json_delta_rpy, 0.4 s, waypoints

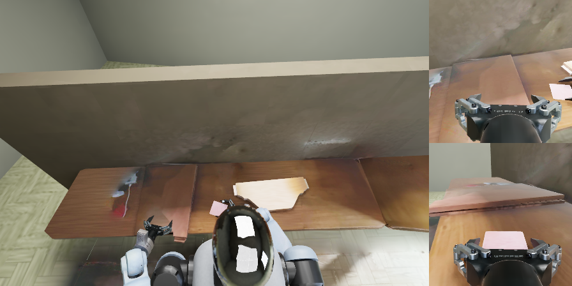R 418 50 15, 33 87 -37, 93 -36 0, 103. L 300 344 221, 79 -18 -59, -25 -97 -3, 103. Camera -85 52 1346, 62 0 -79, -3 -100 -2

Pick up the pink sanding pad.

{"right": {"position": {"x": 2.6, "y": 5.9, "z": -8.9}, "rotation": {"roll": 0.0, "pitch": -0.1, "yaw": 0.0}}}
